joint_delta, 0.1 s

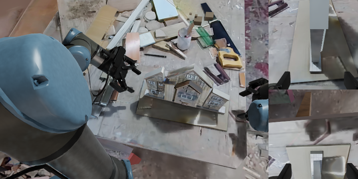R joints -80 -95 -132 -36 115 -254, 431 -217 79, 2 42 -91, -100 7 1, 87. L joints -61 -101 -122 -74 53 -230, 457 183 83, -5 -71 -70, -100 7 0, 87. Camera 77 5 758, 44 23 -87, 25 -96 -13

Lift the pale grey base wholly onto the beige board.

R478542526426503476501 L516531531432507518499
